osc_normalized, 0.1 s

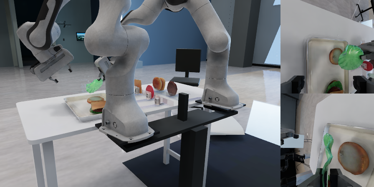R 407 202 125, -20 80 -56, 13 -55 -83, 5. L 413 404 170, -5 -56 -83, -8 -83 56, 77. Camera -683 689 349, 79 -56 -25, -58 -82 0

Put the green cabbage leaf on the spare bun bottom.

[-0.001, -0.002, -0.042, 0.000, 0.000, 0.000, 0.98, 0.000, 0.000, 0.000, 0.000, 0.000, 0.000, -1.00]
